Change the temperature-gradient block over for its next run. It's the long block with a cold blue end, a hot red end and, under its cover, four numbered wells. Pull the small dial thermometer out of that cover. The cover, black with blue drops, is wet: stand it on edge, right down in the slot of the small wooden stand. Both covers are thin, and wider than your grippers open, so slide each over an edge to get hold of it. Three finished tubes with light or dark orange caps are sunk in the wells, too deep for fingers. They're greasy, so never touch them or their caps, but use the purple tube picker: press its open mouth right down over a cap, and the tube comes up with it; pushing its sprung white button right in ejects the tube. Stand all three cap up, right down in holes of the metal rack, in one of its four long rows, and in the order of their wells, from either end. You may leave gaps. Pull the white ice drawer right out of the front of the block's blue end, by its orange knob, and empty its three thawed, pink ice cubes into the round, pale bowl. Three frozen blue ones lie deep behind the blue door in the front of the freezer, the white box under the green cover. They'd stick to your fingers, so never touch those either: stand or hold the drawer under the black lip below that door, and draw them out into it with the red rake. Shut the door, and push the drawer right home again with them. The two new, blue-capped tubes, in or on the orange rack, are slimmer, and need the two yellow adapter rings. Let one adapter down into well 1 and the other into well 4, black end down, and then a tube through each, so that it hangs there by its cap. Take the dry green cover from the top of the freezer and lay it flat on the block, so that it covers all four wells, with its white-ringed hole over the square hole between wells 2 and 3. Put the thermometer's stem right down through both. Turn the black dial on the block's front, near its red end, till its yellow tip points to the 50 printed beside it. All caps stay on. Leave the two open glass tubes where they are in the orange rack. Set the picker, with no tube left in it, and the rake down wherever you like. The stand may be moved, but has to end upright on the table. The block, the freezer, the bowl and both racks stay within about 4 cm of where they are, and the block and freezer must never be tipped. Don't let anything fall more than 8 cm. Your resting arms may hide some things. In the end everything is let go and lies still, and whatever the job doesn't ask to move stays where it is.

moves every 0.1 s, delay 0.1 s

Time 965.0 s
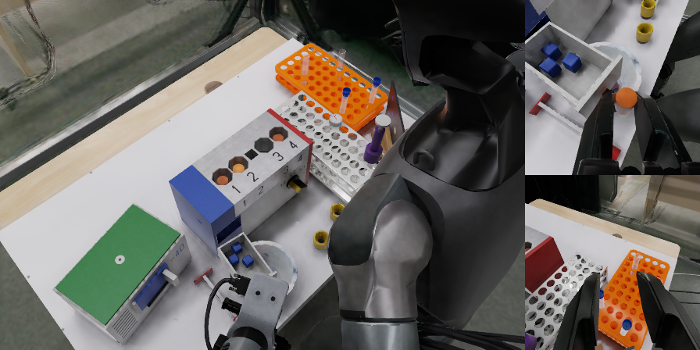C557 R555633409411538525528502596030e621612361 L504669306527557578593505464016e525617252

L507506508499505499490
L506505506499503499490
L502504506
L500504506
L499504507
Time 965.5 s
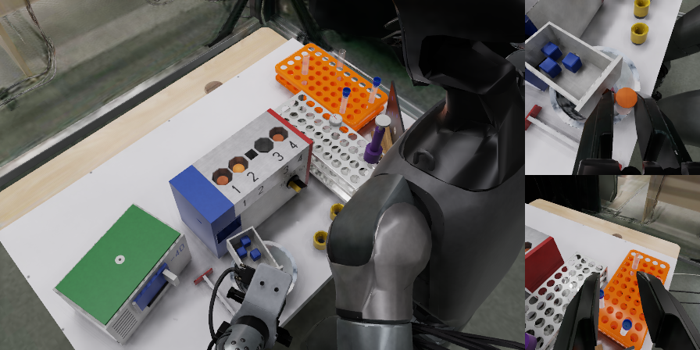C557 R555633409411538525528502596030e621612361 L505672309531557576591504459016e523620253

L498505505500499500490
L499503503
hold
hold
hold
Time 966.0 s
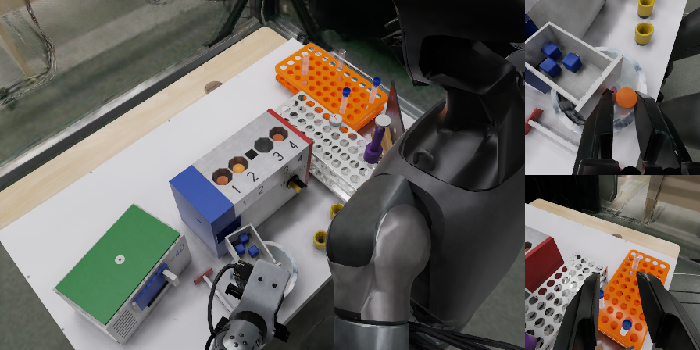C557 R555633409411538525528502596030e621612361 L505673311531557576591505460016e523621254

hold
L499501502501499500490
L497502505502499500490
L497502505
L497501506
L497500506501499500490
L496500505
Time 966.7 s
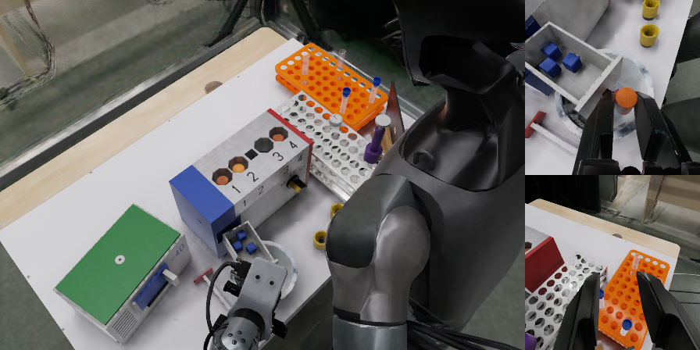C557 R555633409411538525528502596030e621612361 L503674313530556577592505461016e522623255

L496500504
L496501502
L495502499
L495501498
L496500498
